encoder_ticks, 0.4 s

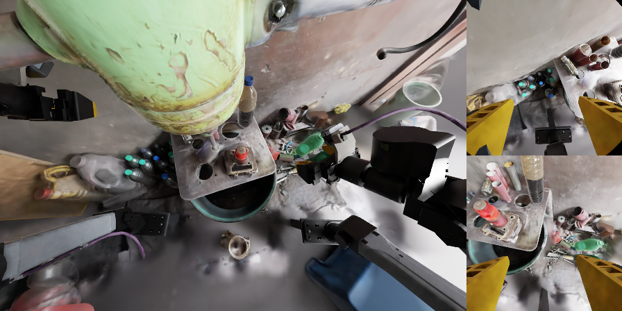R joints 29 47 47 -45 -1 -1, 217 -232 197, 59 36 -72, 52 -85 0, 93. L joints 13 77 98 -82 7 11, 279 404 311, 49 -1 -87, 0 -100 2, 93. Camera 64 -13 569, 37 4 -93, 4 -100 -3
2383,2584,2578,1531,2035,2032,93,2198,2924,3164,1110,2129,2174,93

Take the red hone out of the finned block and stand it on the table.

2539,2579,2479,1723,2110,2096,93,2198,2924,3164,1110,2129,2174,93
